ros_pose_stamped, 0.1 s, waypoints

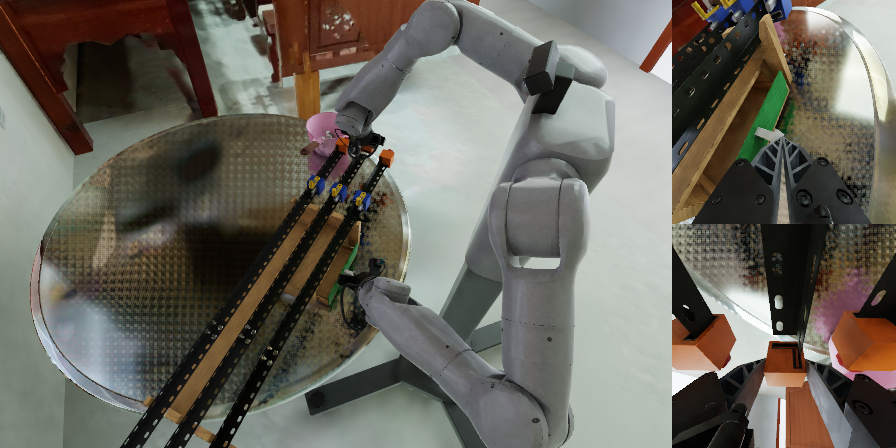R 448 -307 107, 0 -52 -85, 100 0 1, 40. L 296 143 38, 49 -50 -71, -87 -35 -35, 0. Camera 120 640 940, 26 -56 -78, -91 -42 0
right_pose: {position: {x: 0.4479, y: -0.3071, z: 0.1071}, orientation: {x: 0.682, y: 0.678, z: -0.191, w: 0.195}}
right_gripper: {position: 0.0400}
left_pose: {position: {x: 0.2956, y: 0.1434, z: 0.0382}, orientation: {x: 0.731, y: -0.566, z: 0.377, w: 0.053}}
left_gripper: {position: 0.0000}

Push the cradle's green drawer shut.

right_pose: {position: {x: 0.4475, y: -0.3083, z: 0.1071}, orientation: {x: 0.684, y: 0.678, z: -0.188, w: 0.192}}
right_gripper: {position: 0.0000}
left_pose: {position: {x: 0.3206, y: 0.1438, z: 0.0388}, orientation: {x: 0.733, y: -0.565, z: 0.374, w: 0.053}}
